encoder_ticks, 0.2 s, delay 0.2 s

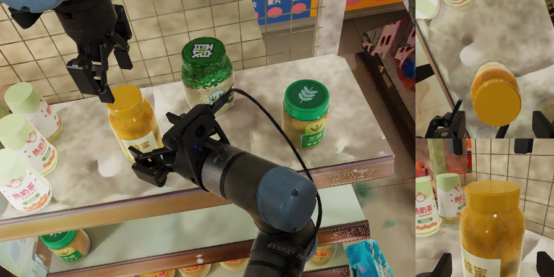R joints -28 -89 -133 25 72 5, 450 140 357, 71 66 -25, 68 -73 1, 88. L joints -83 -91 -69 -112 89 297, 481 169 461, 0 0 -100, 94 -35 0, 72. Camera -4 7 908, 61 5 -79, -9 -99 -13
1732,1038,531,2338,2869,2105,88,1101,1016,1260,778,3061,5431,72

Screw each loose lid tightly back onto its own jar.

1768,1141,469,2295,2834,2116,88,1101,997,1330,727,3061,5431,88
